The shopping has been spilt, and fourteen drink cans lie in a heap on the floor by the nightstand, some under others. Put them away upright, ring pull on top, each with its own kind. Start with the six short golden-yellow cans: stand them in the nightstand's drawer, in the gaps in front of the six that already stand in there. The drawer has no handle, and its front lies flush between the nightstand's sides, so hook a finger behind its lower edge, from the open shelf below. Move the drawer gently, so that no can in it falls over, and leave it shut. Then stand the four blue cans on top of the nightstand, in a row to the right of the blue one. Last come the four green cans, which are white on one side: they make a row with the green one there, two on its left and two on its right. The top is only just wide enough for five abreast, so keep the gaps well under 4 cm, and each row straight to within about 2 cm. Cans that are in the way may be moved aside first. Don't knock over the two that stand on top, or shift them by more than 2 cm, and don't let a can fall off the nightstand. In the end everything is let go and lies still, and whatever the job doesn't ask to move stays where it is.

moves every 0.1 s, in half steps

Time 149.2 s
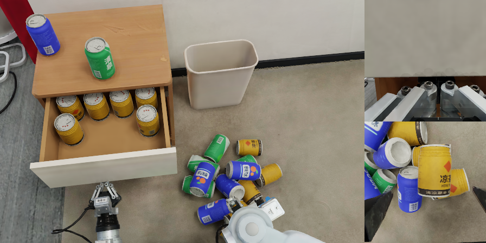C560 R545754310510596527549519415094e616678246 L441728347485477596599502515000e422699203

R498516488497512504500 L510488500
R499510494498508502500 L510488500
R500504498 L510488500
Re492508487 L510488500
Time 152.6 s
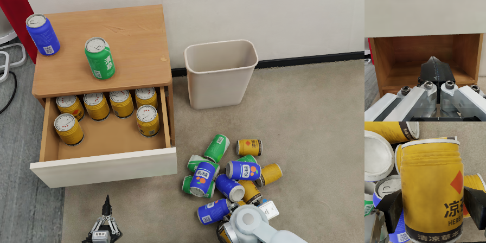C560 R547779315507597524545519413065e607687237 L446735324497489599600502504000e418690182

L499508496
L500506498
hold
hold
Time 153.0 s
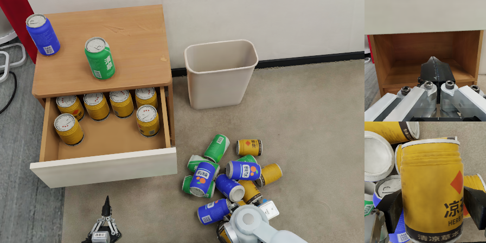C560 R547779315507597524545519413065e607687237 L446736323497489599600503503000e417689181

R498476498 L500478498494506501540
R499450496 L501456496489514502540
R492426499 L499428496489520502540
R489418502 L501422496488522502540
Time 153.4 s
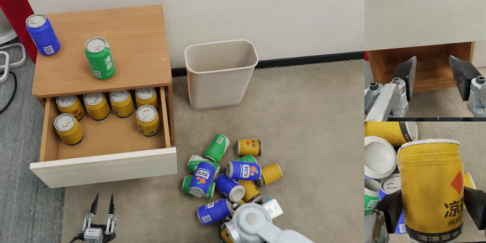C560 R548770313508597522545517412065e610685237 L445729322507499600600504493046e406681178

R489418504504498501490 L503420494488522502540e424428479
R486416510508496499490 L505420493488522502540e429426486
R481416515512488498490 L503420492487522504534
R477418515514482498490 L503420494489522504521
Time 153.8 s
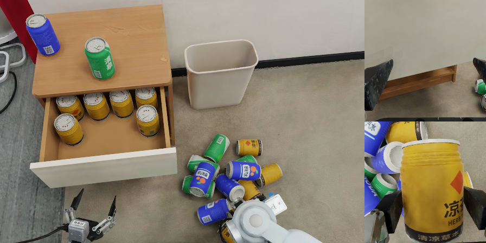C560 R547755314508596527549520415065e613682240 L445715321521510597597504478096e390665177

R473424518519474497490 L507420495489524504509
R470430521523470494490 L510424491487524506500
R468440523525468494490 L517424493487526508500
R466448523523466494490 L528428490485530508500
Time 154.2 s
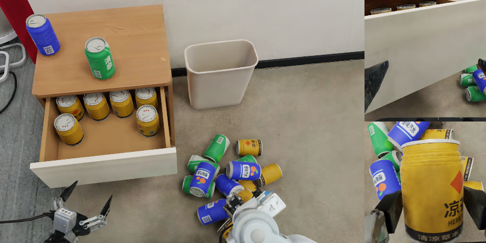C560 R542743318506590543567528431065e617678242 L446701319537521591592504462101e374643184

R470452523524466492490 L538434490484532512500
R470452523526466492490 L547440487486532514500e467396543
R470454521523466494490 L557448485488532514500e493460503
R470454519523466494490 L555452489487530516500
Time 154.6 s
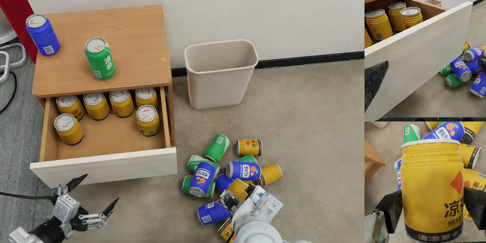C560 R538735323499581558582533454065e622673243 L455692316553536577581507441101e367625193

R470452521524468492490 L558456493489530516500
R470454519524468492490e518474499 L564460494491532515500
R468454521523466494490 L565466497491532517500
R472454520523468494490 L565470499493532519500
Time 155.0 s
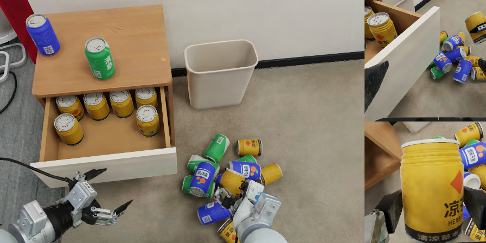C560 R533726328489571569592533480065e626666244 L466686314563549561565509425101e364618204

R474454520524468492490 L566470505493532519500
R472454520524466492490 L563474508491532519500
R472452522526466492490 L556476517491532519495
R472450522526468492490 L553476525491530519495
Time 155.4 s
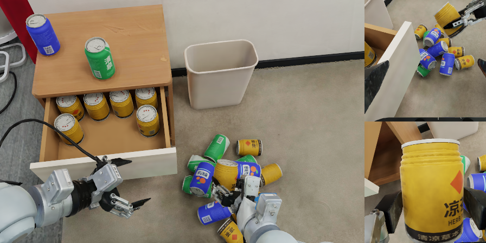C560 R528718332476560576596528508065e631657246 L479682314568561541546509411099e366600229

R472452522524468492490 L549478534491530519500
R474452524524468492490 L548476540491532519500
R478452525526468492490 L543478550493530519500
R478454525526468492490 L542480555493528519500
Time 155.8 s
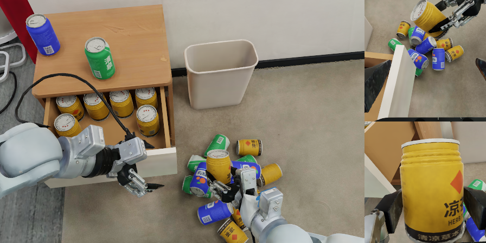C560 R522709336461549578592519535065e635648248 L489678321566572520523506403096e377585253

R478454525524470492490 L539482557491528519500
R477452527524470492490 L539480561491528517500
R475448528526468492490 L536480563491526517500
R477450529528468492490 L536480563491526517500
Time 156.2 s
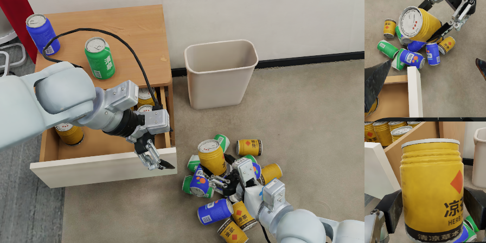C560 R517701340445540574582506557065e637641250 L496674330559581500502499400096e394577271

R489466520517482495490 L521488544496514510500
R491470519515486496490 L519488542499512508500
R483466517517480497490 L521492534494516511500
R485462520517482497490 L530488539496518510500
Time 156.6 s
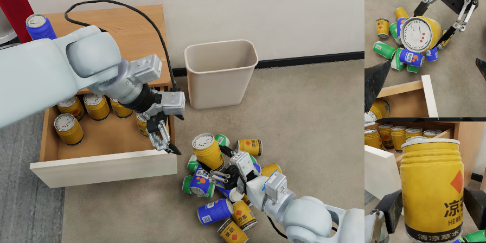C560 R514697342437535569573497568065e638638251 L501672336552585490490495401096e408575281

R493472517511490498490 L516492529499510506500
R492476513510492500490 L511494522499506504500
R492478513511490498490 L511494518497508506500
R492476513511490498490 L513494518497510506500
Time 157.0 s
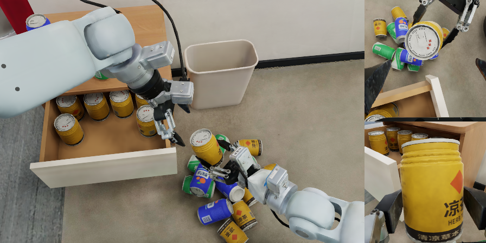C560 R513694344433533567568492573065e638637251 L503671340548587485484492402096e415575286

R492476511508492499490 L511496518499508504500
R492480509508492499490 L509496518499506504500e517518519
R492480509508492499490 L510496514497506504500e517520519
R492478511508494499490 L514494512498506502500
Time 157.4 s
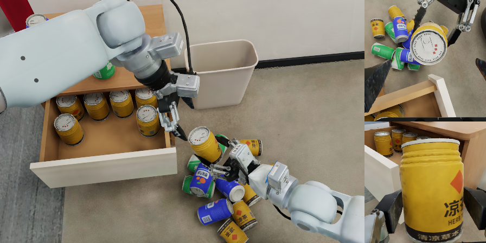C560 R511692345430531564564488576065e638636252 L505670342545588482480490403096e420578289

R492478511508494501490e498508498 L510496512500506502500
R495484507506496501490 L507498507
R497490504 L503500505
R496492501
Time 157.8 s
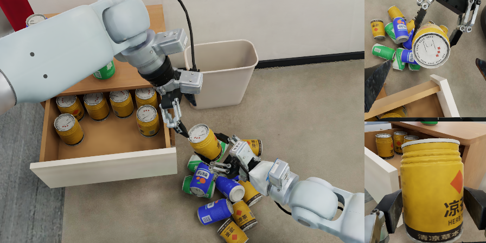C560 R511691346429530563562486577065e638637251 L506669344544588481479490403096e422578291

R496492501
R496490501
R496492501
R496494499
R498494500
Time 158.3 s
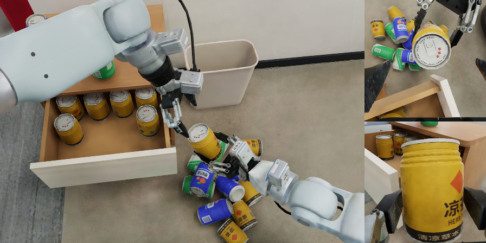C560 R511690346429529564562486577065e638637251 L506669344544588481478490403096e423578291

hold
hold
hold
L507524495502500502500
L515548492
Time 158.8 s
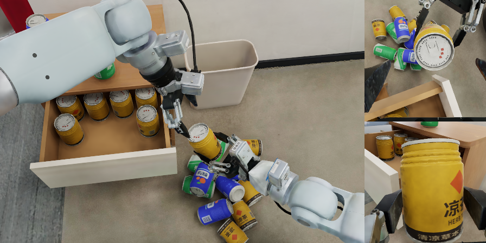C560 R511690346429529564562486577065e638637251 L507672344544588482478491403096e423579291

L523560485
L520558487499498504500
L518546489500498502487e494536513
L514536488500500500487e488540512
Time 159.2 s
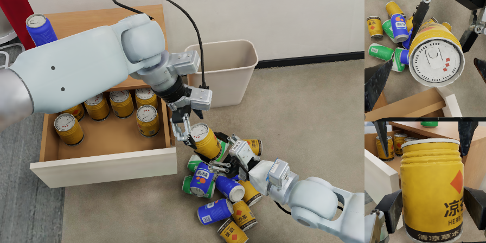C560 R511690346429529564562486577065e638637251 L511682342542589482478491403090e424584294

L511520494498500498460
L507510497500500500460
L502504500500498500460
L502502502502498500460e494510501
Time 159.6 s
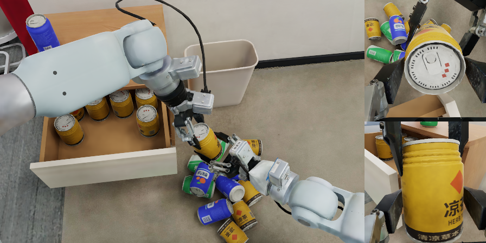C560 R511690346429529564563486577065e638637251 L512684341542589482478490403066e423587295

L500502502500498500460
L502502502500500500460
R498498498500500500538
R501498496500500500538
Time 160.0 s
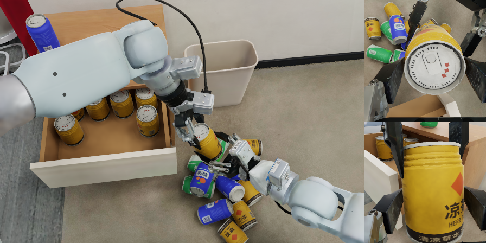C560 R510689346428529564562486577077e638635251 L512684341542589482478490403066e422587295

R521500481500500500533 L491482505
R548510469498502498515 L480462509
R559522459494502497500 L467450517504502503490e480488489
R560528455492502497500 L460450520506504503490e480488487
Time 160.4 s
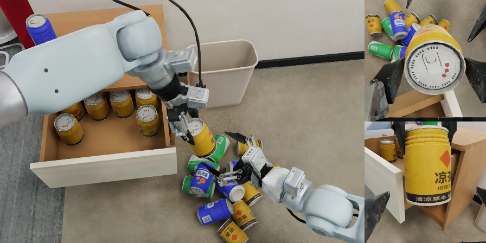C560 R518687340428527564563486577101e640624250 L507679342540590482477491403066e421586294

R559550473487508494500 L461452518506506503490
R553568488481512491500 L454454519507510507490
R546576502481512491500 L452456520507508507490
R547580510481514491500 L452456520507508507490
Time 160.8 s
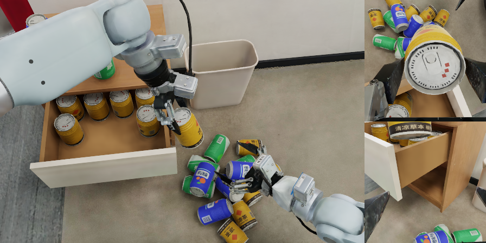C560 R526697339433536565567491574101e640618249 L498671345535592483471493404066e419581291

R547580512479514492500 L448460518507508507490
R545580509479514492500 L448462520507508507490
R543580507479514492500 L444468521507510507490
R542582503477512492500 L444474521509510510490
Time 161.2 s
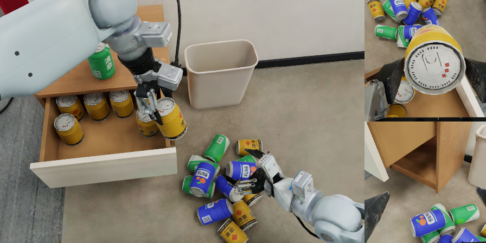C560 R533710341440547565573499568101e640623249 L488665348529595485465496407066e418578289

R540584501477512490500 L442482523509508510490
R539582498477512490500 L442486521507508507490
R534580493477510492500 L438494520507508507490
R532580491477508492500 L438500520507510509490e502484490
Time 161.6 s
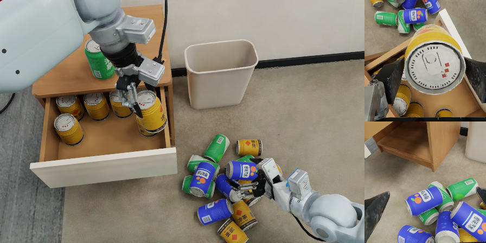C560 R538724340447559561578505563101e640628249 L476664352522597488458498409066e417576287

R531580487475508492500 L440506519505510509490e505484493
R531580485475508492500 L440510521507508509490
R529580483475508492500 L440514521507508509490
R528580478475508492500 L442514521507508507490
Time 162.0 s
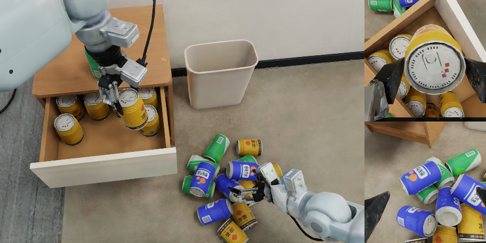C560 R542738337452570553581512558101e639635249 L465667356516598491452499412066e417575286

R526578476475506490500 L444516521507508507490
R529578472473504490500e491540494 L442516519505508507490e499494496
R529576470471504489500e491540494 L442516519505508507490e501492496
R530574468471504489500 L440514521507508509490
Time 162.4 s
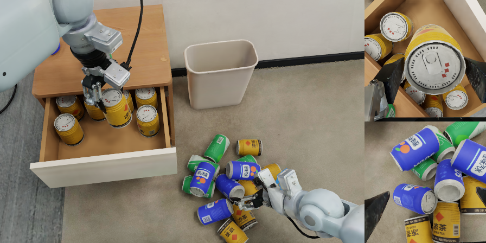C560 R546752332458581540583517553101e637642249 L454671359510599493446500416066e416575286

R532570467472502487490 L442514521507508509490
R538568468472502485490 L442516521507508507490
R542560468472502485492 L444516519507506507490
R539550472476502486500 L453512515505504505490
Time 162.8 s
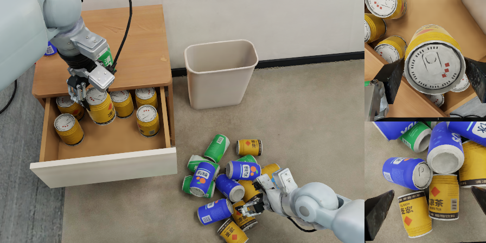C560 R551763326465591524585519549092e635648251 L443675363505600498442501419066e414576286

R536540480482502489500 L464508512503504505490e504494499
R525528486487500492500e497496520 L477504506e510490500
R525524486489500492500e498490524 L481500507501502504490
R527522484489500492500 L482500509504504503490
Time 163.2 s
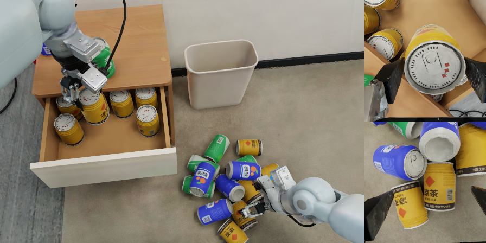C560 R554767324469594517586520548092e634649254 L439677364503600499440501420066e415575285

R529524483487500492500 L480502509
R525522484489500492500 L483502505502502502490
R519518485491500494500e499492518 L483502505
R521518485491502494500e498486522 L485502506502502502490
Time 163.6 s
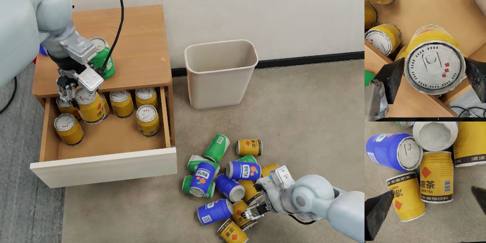C560 R556770322471595511586520547092e633649257 L436677365501600500438501421066e414575285

R526518488493500493500 L485502506
R524518488493500493500 L485500506502502502490
R518514487493500495500 L489500504e506492499
R513510492e499494508 L493498503e506492499
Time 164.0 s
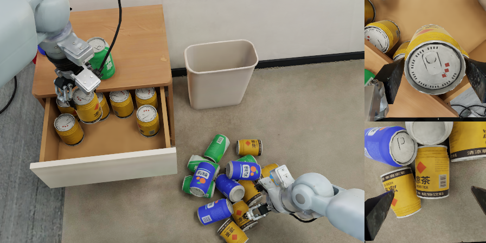C560 R558771321474596509586519546092e633648259 L434678366501600500438500422066e414575285

R511510492e501492508 L495494503
R513508492 L499494504
R513508492 L500494502
R515508492 L498494502
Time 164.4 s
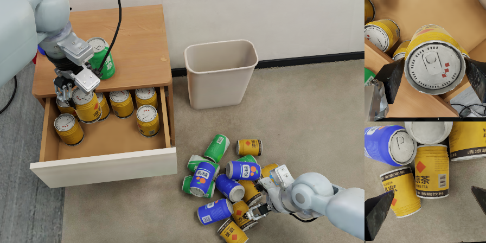C560 R558772321474596508586519546092e633647260 L434678366500600500438501422066e415575285

R511506494 L498496502
R507504493
R503504494
R501502496
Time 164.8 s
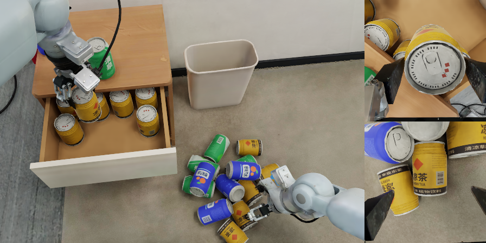C560 R559772320475596508587519546092e633648260 L434678366500600500438501422066e415575285

hold
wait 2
R494518501500502500493 L505524497
R489538502500502500493 L509550495
R488550502500502500494 L507568493
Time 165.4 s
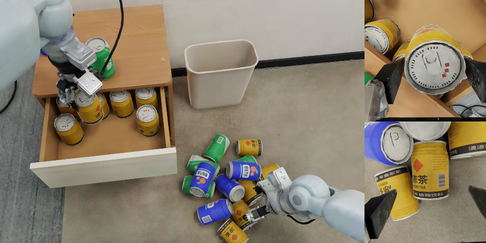C560 R558777320475596508587519545086e631650261 L435683366500600501437501422066e415576286

R489550504 L501570492
R489548504e481518527 L499568496
R489546504500502500500e481514531 L501568496
R495526507 L501544496
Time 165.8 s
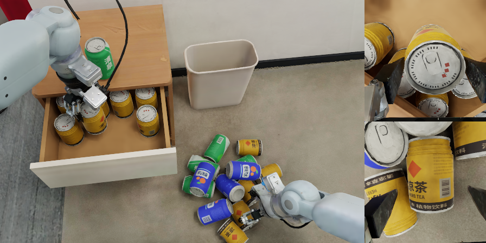C560 R556786320475597508588519544085e627655265 L435695366500600500437501422066e415582289

R493522507 L501536496e487526506
R492524509 L500536502e485530506
R493528507 L504542499
R495518505e490498523 L502526500
